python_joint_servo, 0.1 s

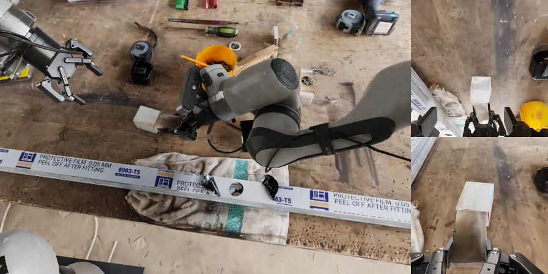R joints 150 -81 -121 -117 -85 167 -11, 440 165 28, 1 72 -69, 100 -4 -3, 45. L joints 36 13 -15 -129 -30 118 -39, 458 361 139, -10 -57 -82, 98 -18 0, 89. Camera 77 7 698, 44 9 -89, 12 -99 -5
right.servo_j([2.614, -1.416, -2.118, -2.041, -1.489, 2.920, -0.200])
right.gripper.move(0.045)
left.servo_j([0.635, 0.230, -0.267, -2.244, -0.525, 2.058, -0.689])
left.gripper.move(0.089)

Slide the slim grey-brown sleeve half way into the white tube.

right.servo_j([2.688, -1.371, -2.146, -1.990, -1.829, 2.951, 0.253])
right.gripper.move(0.005)
